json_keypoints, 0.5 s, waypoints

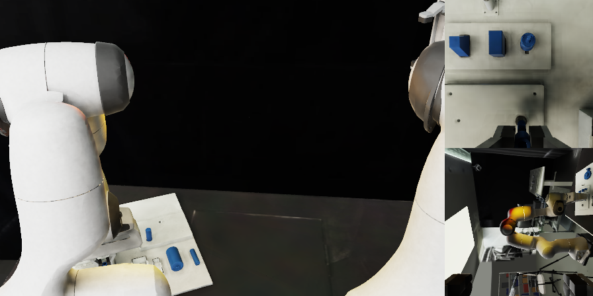R 401 -310 615, -40 91 -10, 4 -10 -99, 78. L 356 358 49, -2 -1 -100, 37 -93 0, 11. Camera -387 31 880, 84 3 -54, 4 -100 0
{"right": {"points": [449.5, -419.4, 627.8, 399.3, -305.5, 664.0, 403.3, -315.0, 566.5]}, "left": {"points": [358.1, 359.0, 168.7, 361.4, 343.1, 48.8, 349.7, 372.0, 48.7]}}

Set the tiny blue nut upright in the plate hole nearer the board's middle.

{"right": {"points": [449.6, -419.5, 627.9, 399.4, -305.5, 664.0, 403.4, -315.1, 566.6]}, "left": {"points": [360.1, 360.4, 166.7, 360.6, 349.3, 46.7, 353.1, 367.8, 46.7]}}
